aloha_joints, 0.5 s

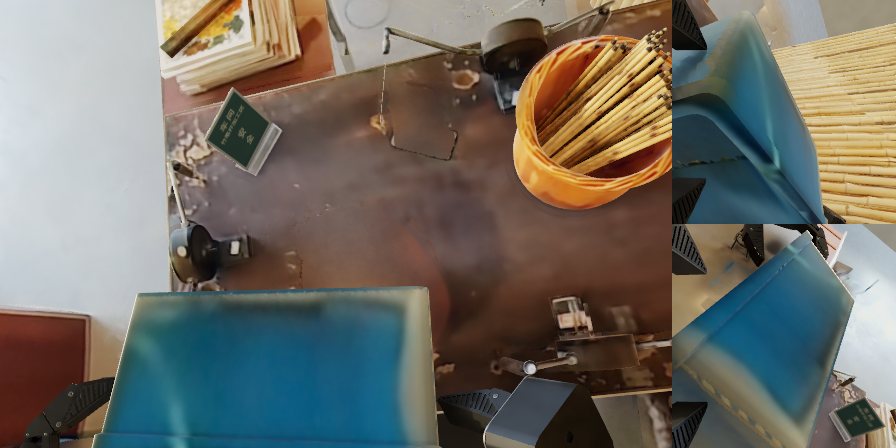R joints -67 -53 39 -158 -172 13 -73, 214 17 415, 23 69 -69, 53 -68 -51, 108. L joints 31 33 75 -158 57 58 -65, 264 230 387, 52 -76 -38, -84 -54 -6, 108. Camera 298 -46 870, 25 17 -95, -13 -97 -21
[0.544, 0.581, 1.308, -2.758, 0.993, 1.019, -1.141, 1.00, -1.172, -0.923, 0.675, -2.750, -3.000, 0.235, -1.268, 1.00]

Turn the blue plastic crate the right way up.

[0.540, 0.586, 1.307, -2.771, 1.018, 1.017, -1.151, 0.99, -1.185, -0.928, 0.670, -2.745, -2.996, 0.238, -1.245, 1.00]
